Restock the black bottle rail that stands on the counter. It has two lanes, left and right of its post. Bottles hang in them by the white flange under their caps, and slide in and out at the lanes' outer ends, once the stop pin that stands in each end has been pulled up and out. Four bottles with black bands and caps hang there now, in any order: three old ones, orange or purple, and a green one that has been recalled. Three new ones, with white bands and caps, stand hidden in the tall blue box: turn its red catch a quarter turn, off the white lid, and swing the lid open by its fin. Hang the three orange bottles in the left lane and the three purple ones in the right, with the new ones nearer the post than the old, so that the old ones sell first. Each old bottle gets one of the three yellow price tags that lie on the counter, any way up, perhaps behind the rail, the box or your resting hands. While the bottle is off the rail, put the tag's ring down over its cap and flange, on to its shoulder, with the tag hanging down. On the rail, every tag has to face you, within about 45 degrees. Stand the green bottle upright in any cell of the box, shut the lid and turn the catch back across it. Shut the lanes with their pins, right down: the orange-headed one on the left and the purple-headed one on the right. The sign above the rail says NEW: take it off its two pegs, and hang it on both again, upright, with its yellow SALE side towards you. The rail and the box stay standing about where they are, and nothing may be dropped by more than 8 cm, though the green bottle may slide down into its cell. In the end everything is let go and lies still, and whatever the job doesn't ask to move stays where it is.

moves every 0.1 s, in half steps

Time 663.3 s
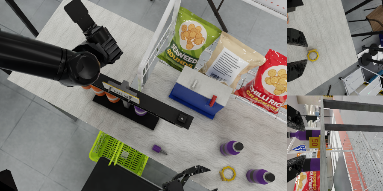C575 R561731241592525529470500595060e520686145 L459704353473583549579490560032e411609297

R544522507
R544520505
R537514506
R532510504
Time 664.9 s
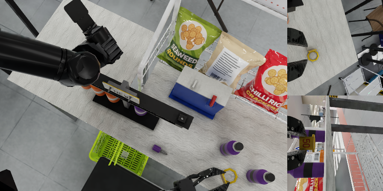C575 R568727241594520527471507595031e515684144 L459704353473583549579490560032e411609297

R491448484474500455500e536510504
R497440488468498440500
R498444490462498436500
R502444488459500435500
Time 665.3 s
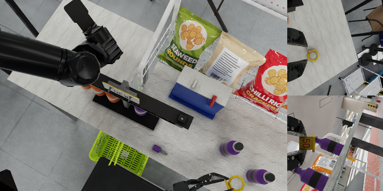C575 R568715237595486526482542589031e520686144 L459704353473583549579490560032e411609297

R507444491458500437500e535506500
R509446492456500438500e540504496
R512446497456502436500
R513450499454504437500
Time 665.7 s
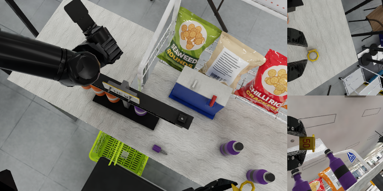C575 R570704235581454535510571570031e527686143 L459704353473583549579490560032e411609297

R515452505451506441500
R518456507449508441500
R518458512449508441500
R516462517447510442500
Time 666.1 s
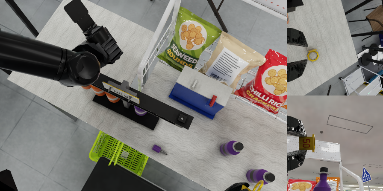C575 R574696237560440553548580537031e536685141 L459704353473583549579490560032e411609297

R511470521446512445500
R507478527448514448500
R503486527456512458500
R498490525466508467500e515498500
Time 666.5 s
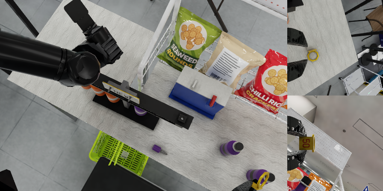C575 R576691242546444569575566504031e546685142 L459704353473583549579490560032e411609297

R493496525470506471500e490498491
R503508516469512474500
R500508522469512472500
R500508526466514471500
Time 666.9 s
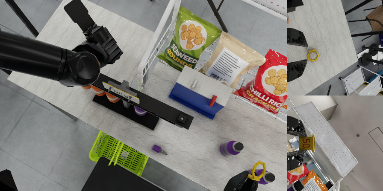C575 R575692247541452578586548485031e544684139 L459704353473583549579490560032e411609297

R500516530463518468500e447492473
R499518533459522465500e439492474
R500526537456526464500
R495528544456526464500
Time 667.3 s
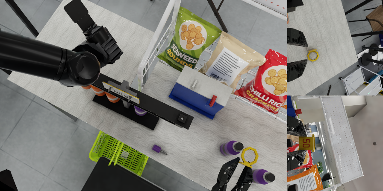C575 R572697256542467585591516462031e535683135 L459704353473583549579490560032e411609297

R493532535467522473500
R493530525479516481500e501504506
R497536514488508492500e531508513
R493536509
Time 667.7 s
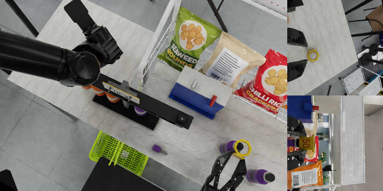C575 R571704260546474585588500452031e533683136 L459704353473583549579490560032e411609297

R497522503
R499508503
R499496503
hold
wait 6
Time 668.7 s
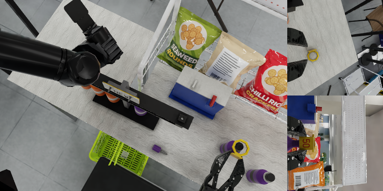C575 R571706261546474585588500452031e533684138 L459704353473583549579490560032e411609297

R501514502
R504528505
R503534503e526512526
R503534501e531510526
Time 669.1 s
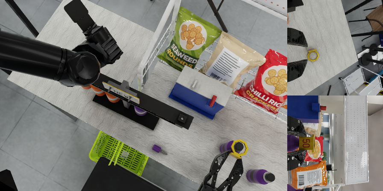C575 R571711261547474585588500452031e535686142 L459704353473583549579490560032e411609297

R498536501
R500538500
R500540500
R500548500e518512538
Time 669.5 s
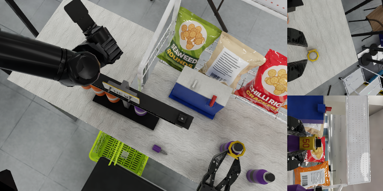C575 R572716261547472584588501452032e537688148 L459704353473583549579490560032e411609297

R499536498e519506524
R497530499494498501500
R498530494492500501500
R498528494492500501500
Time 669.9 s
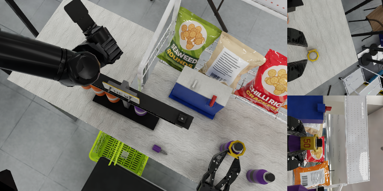C575 R572717262546471584588502452031e540689150 L459704353473583549579490560032e411609297

R498528494492500501500
R498528494492500501500
R498528494492500501500
R498528494492500501500
R498514496496500500500
R500502500500500500500
R500498500494500502500
R500496500489500505500
R498494494485500506500e524474444
R498492494483500507500e528472443
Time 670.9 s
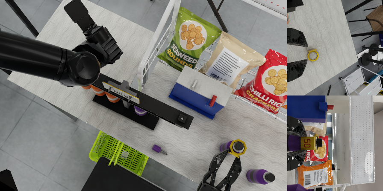C575 R572716262548479585587500451031e542686143 L459704353473583549579490560032e411609297

R494492496482498508500
R496492495482498510500
R498492494486498508500
R500490496487500505500
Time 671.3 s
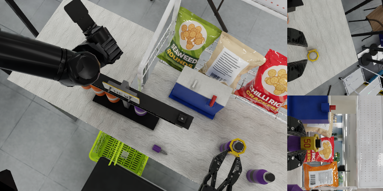C575 R571715262548493588588500452031e545681134 L459704353473583549579490560032e411609297

R501494497493500503500
R503496497
R503502497
R503502497
R503502497
R503502497
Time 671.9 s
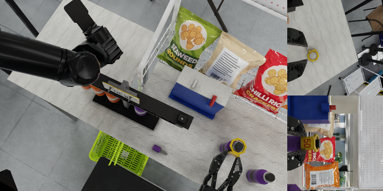C575 R571714262548495588588500452031e546679132 L459704353473583549579490560032e411609297

hold
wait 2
R503508501
R503514501
R501518502
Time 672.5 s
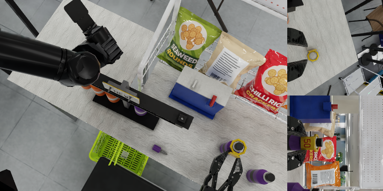C575 R572716261548495588588499452031e546680133 L459704353473583549579490560032e411609297

R499520503
R496524502
R496528500
R497526499
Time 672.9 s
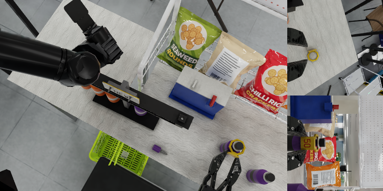C575 R572719261548493588588500452031e545681135 L459704353473583549579490560032e411609297

R499522498494500501500
R500508500
hold
hold
hold
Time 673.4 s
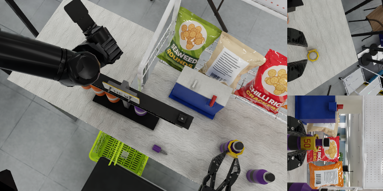C575 R572721261548495588588499452031e545681135 L459704353473583549579490560032e411609297

R498500501500500500520
R498500501500500500520
R488502483498500501516
R481504467498498501507
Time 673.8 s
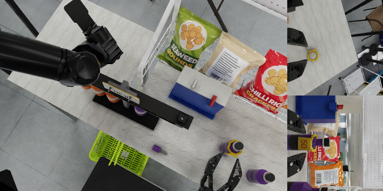C575 R571721259548496588588499452049e546680134 L459704353473583549579490560032e411609297

R487516471487486505525
R499524483478474509524
R505514491482476508518
R505508496485482506508
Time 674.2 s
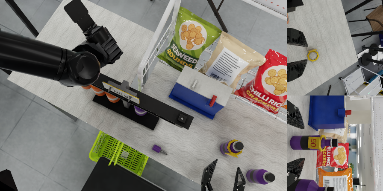C575 R570726256534510594594499466072e555673127 L459704353473583549579490560032e411609297

R502504499493490503500
hold
hold
hold
R505506517
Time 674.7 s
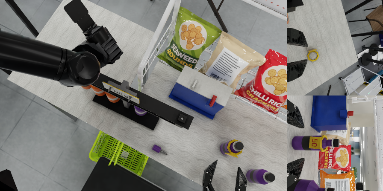C575 R571726256531512594595499469073e558672127 L459704353473583549579490560032e411609297

R510514535
R517514551
R518512558
R516506548
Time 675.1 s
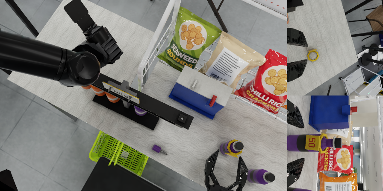C575 R574729266531512594595499469073e557676133 L459704353473583549579490560032e411609297

R511504537
R506502519500500500462
R501500508500500500462
R499502503500500500469
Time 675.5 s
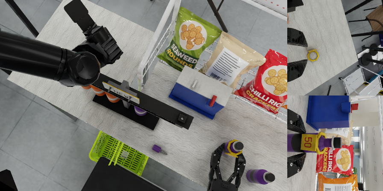C575 R575729269531512594595499469047e557678136 L459704353473583549579490560032e411609297

R498500501501500502486
R498500501500500500491
R498500501500500500491
R498500501500500500491
R496476502
R494452502
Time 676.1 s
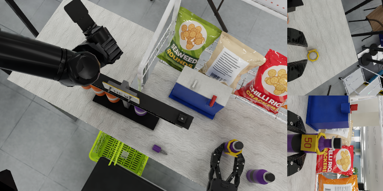C575 R574727269531513594595499469046e558677135 L459704353473583549579490560032e411609297

R492434508502504499490
R489436511502508499490
R457454522
R433472531503498501490
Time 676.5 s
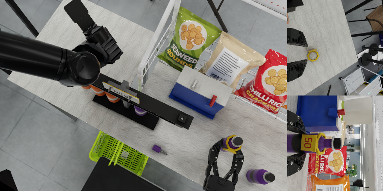C575 R568718272534513593594499466046e557677134 L459704353473583549579490560032e411609297

R402498540503488501490
R388512543504482498490
R395520540502480499490e462528529
R410518534501478502490e472522525
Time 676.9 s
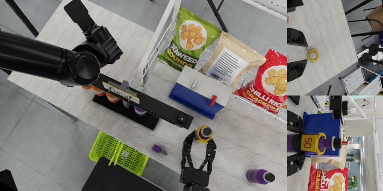C575 R547721280522512597598500478046e551682139 L459704353473583549579490560032e411609297

R442506527501488502490
R463500520
R483494512
R495496504
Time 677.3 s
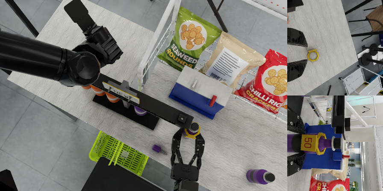C575 R539723283518513598598500482046e548684141 L459704353473583549579490560032e411609297

R503494503
R503494503
R503494503
R503492503
R503494501
R503496501
hold
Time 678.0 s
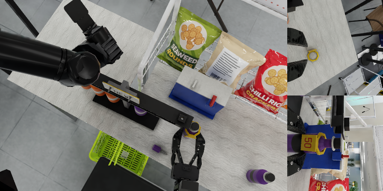C575 R540722283518512598598500482046e548684141 L459704353473583549579490560032e411609297

hold
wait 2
R494500502
R490500507499500498490
R486502508
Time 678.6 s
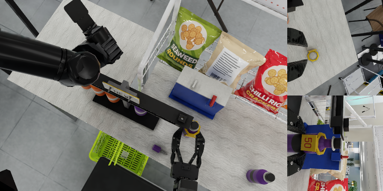C575 R539722284519512597598499481046e547685142 L459704353473583549579490560032e411609297

R487504505
R486504504
R484504504
R481502506
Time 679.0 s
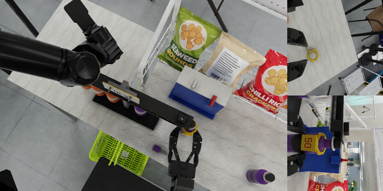C575 R537722285519512597598499481046e546685143 L459704353473583549579490560032e411609297

R483502507
R483502507
R488504503
R486504504
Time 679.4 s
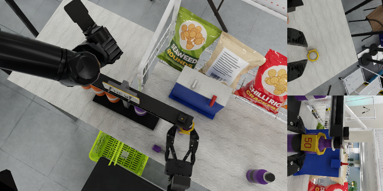C575 R535722286519512597598499481046e544686144 L459704353473583549579490560032e411609297

R484502504
R483502505
R483504505
R483504507
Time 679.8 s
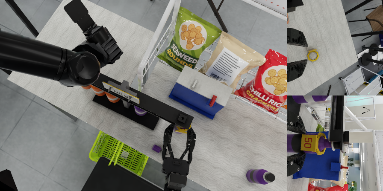C575 R532722287519512597598499481046e543687145 L459704353473583549579490560032e411609297

R488502503
R494502501
R496502500
R496502500
R496502500
R496502500
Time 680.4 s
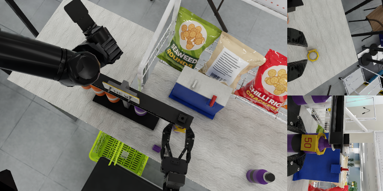C575 R531722288519512597598499481046e542687146 L459704353473583549579490560032e411609297

hold
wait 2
R475500513
R450500526
R428500535
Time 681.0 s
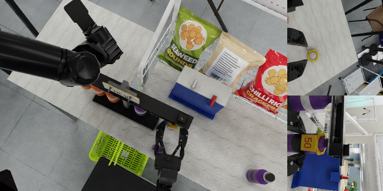C575 R525722291519512597598499481046e539689149 L459704353473583549579490560032e411609297

R422500537
R433500533e485514546
R449502524e500510541
R473504514
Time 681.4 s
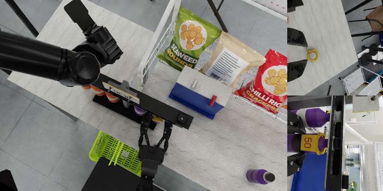C575 R513722297519512597598499481046e535691157 L459704353473583549579490560032e411609297

R488502503
hold
hold
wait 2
R500502500500500500514
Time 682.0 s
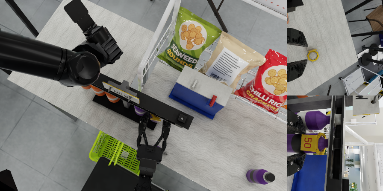C575 R512722297519512598598499481046e535691157 L459704353473583549579490560032e410609297

R500502500500500500514
R497500477502500499511 L504512505498516501500
R492498456502500499505e527494477 L507524512496530502500
R495504443499502503500e532490469 L502538519495550504500
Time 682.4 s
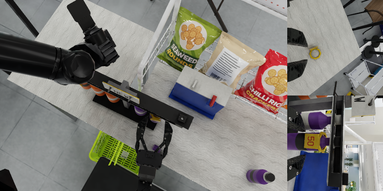C575 R512721292520511597598499480058e538690154 L461707355482584551589492545032e407609296

R504500448500502504500 L505546526494566507500e446506480
R542504450493510509522 L491546525494570507500e442504475
R576510448487516514522 L491538525496574506500
R602502454482522514518 L481528521498576505500
